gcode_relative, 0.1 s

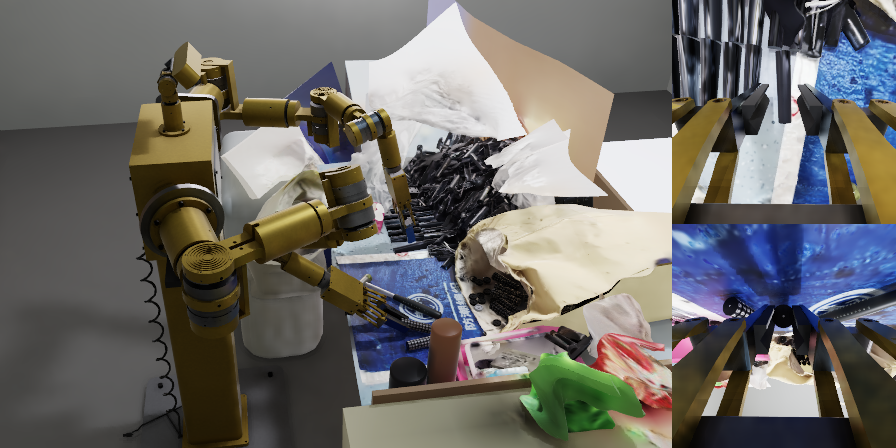R 450 -224 28, 82 -14 -56, 18 98 2, 18. L 539 106 56, 24 3 -97, 11 -99 0, 31. Camera 111 -1490 1211, 11 82 -56, 99 -14 0

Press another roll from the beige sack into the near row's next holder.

T1 G91 G1 X0.9 Y0.5 Z2.3 A0.1 B0.1 C-0.2 S33.0
T2 G91 G1 X-0.7 Y-0.1 Z-0.1 A0.0 B0.0 C0.0 S32.0
